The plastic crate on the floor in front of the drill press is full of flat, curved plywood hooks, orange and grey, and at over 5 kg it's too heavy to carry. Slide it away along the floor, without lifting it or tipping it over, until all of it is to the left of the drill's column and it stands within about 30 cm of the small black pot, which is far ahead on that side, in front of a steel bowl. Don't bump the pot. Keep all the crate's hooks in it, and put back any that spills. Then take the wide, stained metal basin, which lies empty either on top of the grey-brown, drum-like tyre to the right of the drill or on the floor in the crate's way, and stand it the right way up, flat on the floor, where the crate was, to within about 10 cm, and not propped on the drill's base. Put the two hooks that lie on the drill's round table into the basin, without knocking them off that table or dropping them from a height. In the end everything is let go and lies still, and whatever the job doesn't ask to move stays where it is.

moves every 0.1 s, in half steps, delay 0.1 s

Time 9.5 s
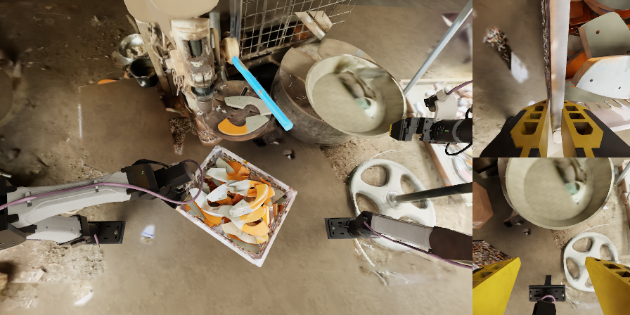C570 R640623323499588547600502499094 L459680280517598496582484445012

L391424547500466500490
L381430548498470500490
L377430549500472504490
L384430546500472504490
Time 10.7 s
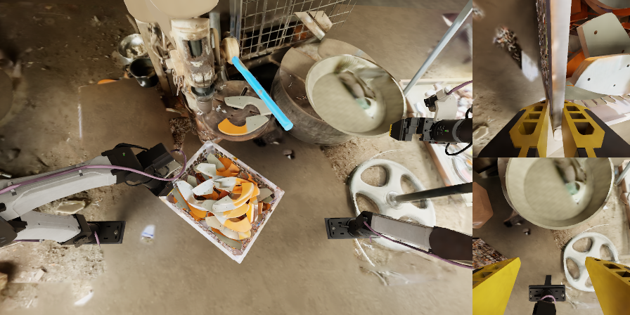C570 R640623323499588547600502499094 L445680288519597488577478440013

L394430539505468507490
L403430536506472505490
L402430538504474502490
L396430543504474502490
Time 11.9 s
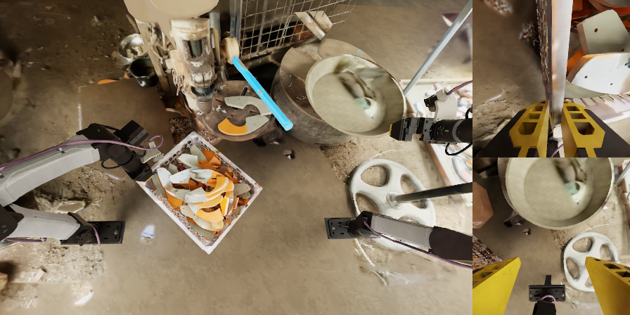C570 R640623323499588547600502499094 L427680300516598485572478434013

L372432563507470507490
L368434565507466509490
L383438556506470505490
L370432561504462502490
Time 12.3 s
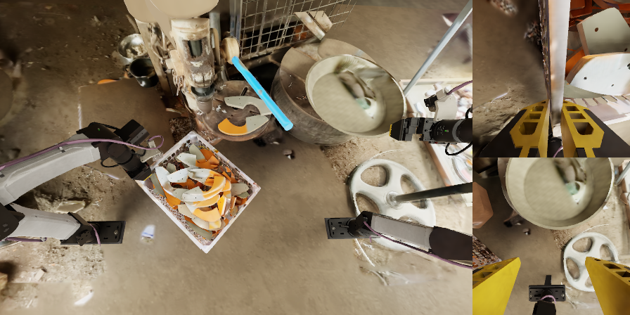C570 R640623323499588547600502499094 L425679301512598486572482433012

L387438552502468496490
L389440550511472511486
L383434556511470511487
L376436559509470509487
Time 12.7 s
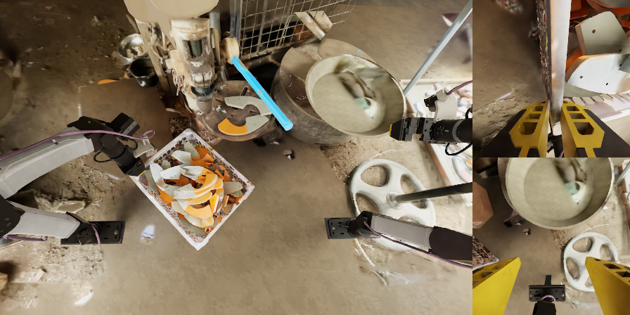C570 R640623323499588547600502499094 L419679305516597483570476432013

L370436563511472515490
L378436560513474517490
L385438556513470517490
L378440558516470520490
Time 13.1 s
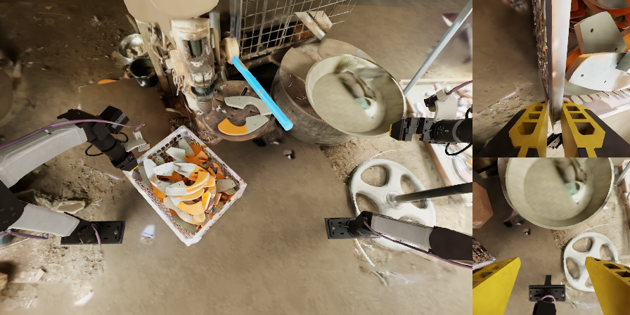C570 R640623323499588547600502499094 L412679309518596480568473431013

L385440552518466522490
L376440557516468520490
L370440563518470522490
L368440565518472524490
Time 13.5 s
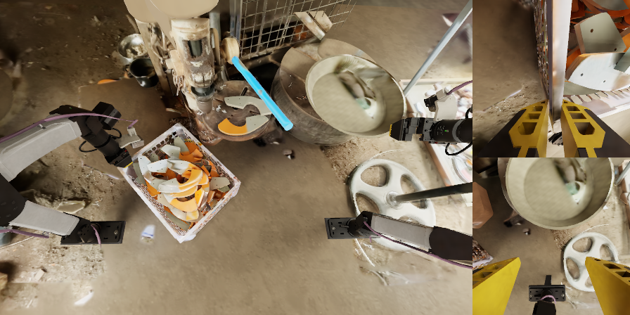C570 R640623323499588547600502499094 L406678312518596479568472432013

L368440565520474524490
L372438561522470526490
L383442556520470522490
L374444559524468526490
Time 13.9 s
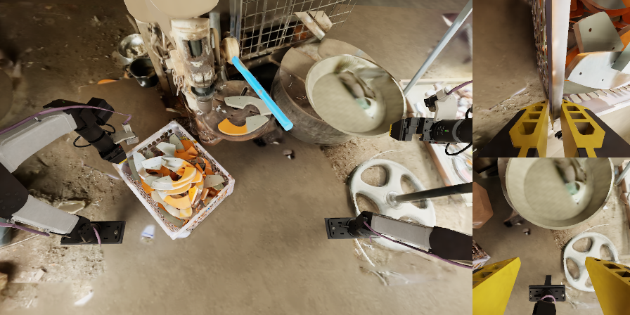C570 R640623323499588547600502499094 L401678315518596478566471431013

L381444554526466528490
L372444561526468526490
L379448556526468526490
L372448561526470528490
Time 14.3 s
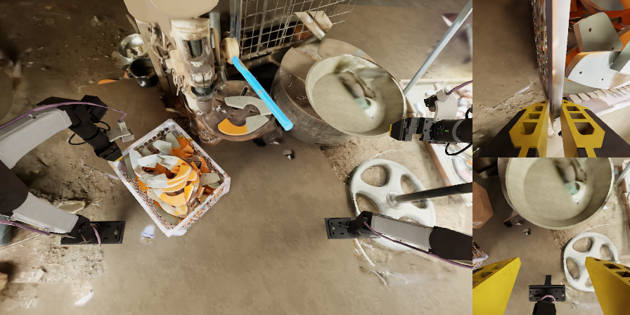C570 R640623323499588547600502499094 L398678317519596478566471431013

L366446566528472529490
L366448566528470529490
L374454561529470531490
L370448565529470533490
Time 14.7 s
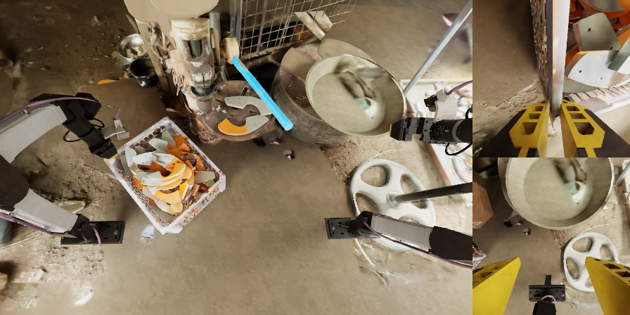C570 R640623323499588547600502499094 L393677319520595477565470431013

L372452563529468531490
L376454561529468531490
L366452564531468533490
L364454564533466535490
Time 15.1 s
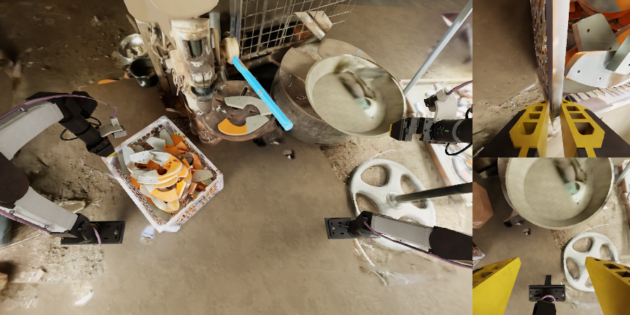C570 R640623323499588547600502499094 L391677321520595477565469430013

L374460561531468533490
L359458570533468535490
L368460567533470535490
L372462565533470537490
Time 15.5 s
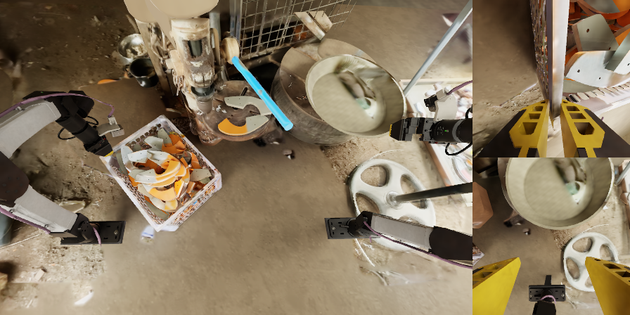C570 R640623323499588547600502499094 L388677322522595477565468431013

L397478547525474532490
L406490540521476530490
L425500530518480524490
L436506518512484521490
L443512509510484521490
L447516503508486519490
L452520500506488519490
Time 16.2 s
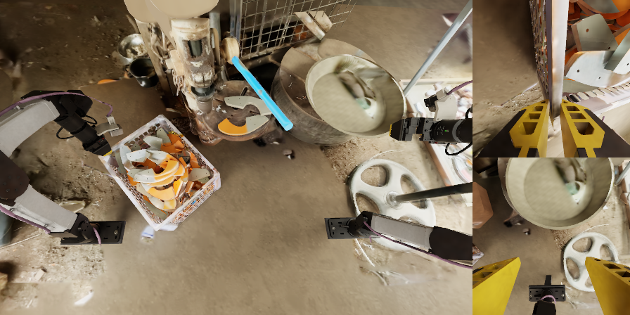C570 R640623323499588547600502499094 L388677322522595478565469430013

L456522498505488516490
L458524496503490516490
L462526493501490516490
L467526489499492514490
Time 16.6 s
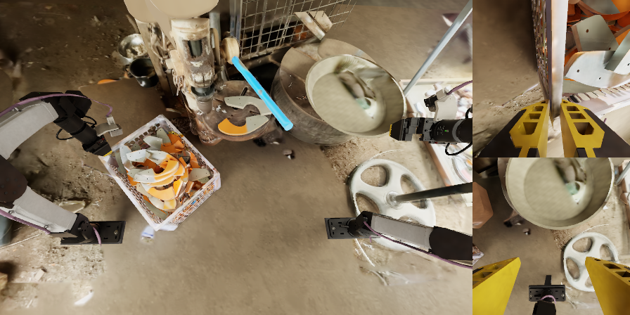C570 R640623323499588547600502499094 L388677322522595480565470430013

L469526487497492514490
L469524487495492514490
L469524487495492514490
L467522487495492514490
L467520487495492514490
L467518487495492514490
L500500500500500500490
hold
hold
L496500500
L496500500
L496500500
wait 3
L498500500500500502514
hold
